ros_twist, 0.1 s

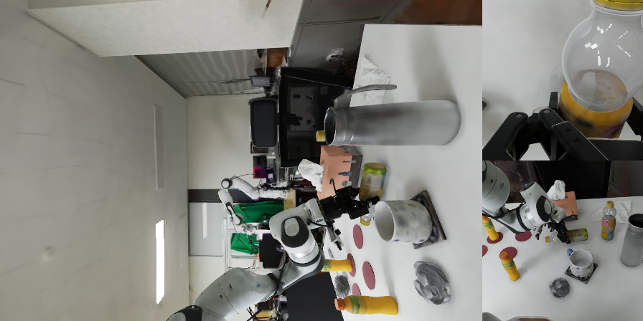R 671 -72 24, 9 -38 -92, 97 23 0, 64. Camera 102 -614 386, 81 58 7, 5 6 -100

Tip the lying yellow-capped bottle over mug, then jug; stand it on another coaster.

twist: {linear: {x: 0.006, y: -0.001, z: 0.103}, angular: {x: 0.00, y: 0.00, z: 0.00}}
gripper: {position: 0.023}
